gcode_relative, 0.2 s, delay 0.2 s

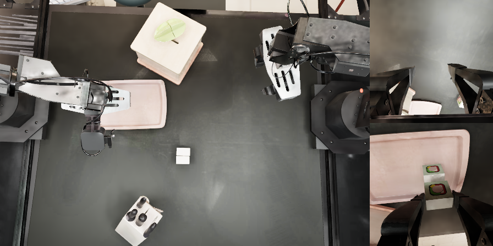R -15 -195 88, -13 -10 -99, 6 -99 9, 37. L -71 196 153, 0 0 -100, 97 26 0, 52. Camera 130 13 766, -14 0 -99, -3 100 1

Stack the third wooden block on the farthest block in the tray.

T1 G91 G1 X-0.6 Y-0.3 Z-4.0 A0.0 B0.0 C0.0 S26.1
T2 G91 G1 X0.0 Y0.0 Z0.0 A0.0 B0.0 C0.0 S52.6
